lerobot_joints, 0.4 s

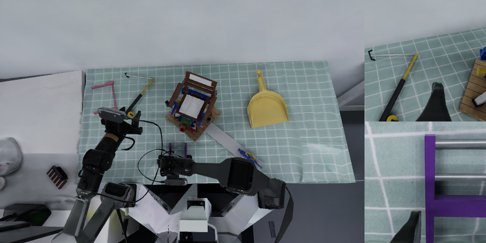R joints 77 118 -83 -16 58 -93, 136 81 45, 20 -4 -98, 1 100 -3, 92. L joints -12 47 -43 -6 29 5, 275 227 301, 84 -23 -50, -27 -96 0, 54. Camera 0 -11 1062, 30 6 -95, 1 -100 -6
{"right_j1.pos": 76.9, "right_j2.pos": 118.4, "right_j3.pos": -82.9, "right_j4.pos": -16.4, "right_j5.pos": 58.0, "right_j6.pos": -93.4, "right_grip.pos": 92, "left_j1.pos": -12.4, "left_j2.pos": 47.1, "left_j3.pos": -42.7, "left_j4.pos": -5.6, "left_j5.pos": 29.3, "left_j6.pos": 4.8, "left_grip.pos": 54}

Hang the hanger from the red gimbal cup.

{"right_j1.pos": 76.8, "right_j2.pos": 117.6, "right_j3.pos": -83.6, "right_j4.pos": -15.4, "right_j5.pos": 59.6, "right_j6.pos": -94.4, "right_grip.pos": 93, "left_j1.pos": -12.4, "left_j2.pos": 47.1, "left_j3.pos": -42.7, "left_j4.pos": -5.6, "left_j5.pos": 29.3, "left_j6.pos": 4.8, "left_grip.pos": 54}
